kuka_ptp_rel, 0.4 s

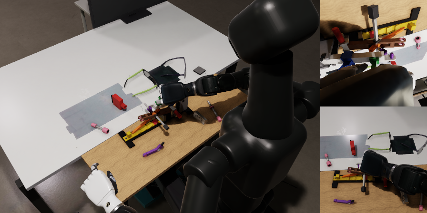R joints -57 -24 58 -23 -70 0 47, 429 43 146, 47 14 -87, 13 97 22, 23, tips -31 86 170, -32 133 176, -33 99 117, -52 101 114, -69 103 109. L joints 37 46 22 -36 8 8 10, 277 397 164, 78 -39 -48, 62 45 64, 38, tips -8 83 174, -7 140 185, 6 98 122, 25 101 123, 44 103 122. Camera -267 552 1054, 55 -39 -74, -58 -81 0

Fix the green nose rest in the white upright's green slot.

R: PTP_REL {A1 1.33, A2 0.06, A3 -0.32, A4 0.02, A5 -1.46, A6 1.08, A7 -1.49}
R: GRIP(29.4)
L: GRIP(42.1)
